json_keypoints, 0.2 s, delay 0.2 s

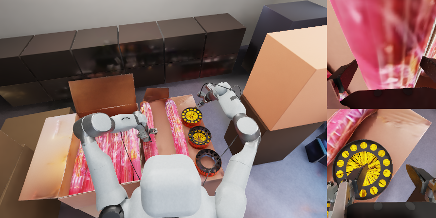R 756 -251 869, 35 34 -88, 71 -70 2, 74. L 557 131 767, 28 -13 -95, -14 97 -17, 99. Camera -117 3 1839, 66 1 -75, -2 -100 -3
{"right": {"points": [714.4, -291.5, 974.3, 722.9, -218.4, 868.6, 789.7, -284.3, 870.0]}, "left": {"points": [523.9, 146.2, 881.6, 548.3, 188.9, 756.9, 565.6, 72.6, 777.7]}}

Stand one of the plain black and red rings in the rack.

{"right": {"points": [714.4, -291.6, 974.3, 723.5, -219.0, 868.5, 789.3, -283.9, 870.0]}, "left": {"points": [506.5, 154.7, 940.1, 530.6, 197.9, 815.3, 547.9, 80.7, 836.0]}}
